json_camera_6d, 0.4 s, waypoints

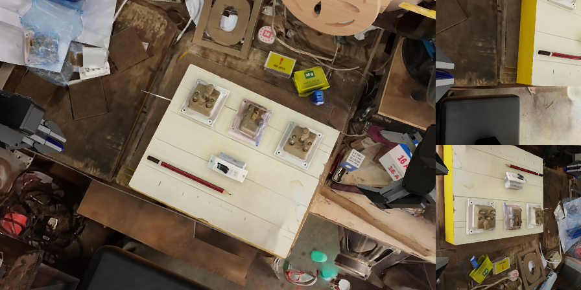R 242 26 794, -66 -17 73, 44 -88 19, 88. L -287 -7 876, 47 37 80, -37 91 -20, 12. Camera 930, 0 -21 -98
{"right": {"position": [0.242, 0.026, 0.794], "rotation": [-0.613, -0.447, -0.651, 0.438, -0.879, 0.191], "gripper": 0.088}, "left": {"position": [-0.287, -0.007, 0.876], "rotation": [0.799, 0.199, -0.568, -0.371, 0.906, -0.203], "gripper": 0.012}}

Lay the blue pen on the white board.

{"right": {"position": [0.242, 0.026, 0.794], "rotation": [-0.613, -0.447, -0.651, 0.438, -0.879, 0.191], "gripper": 0.088}, "left": {"position": [-0.151, 0.046, 0.855], "rotation": [0.806, 0.167, -0.568, -0.333, 0.921, -0.203], "gripper": 0.000}}
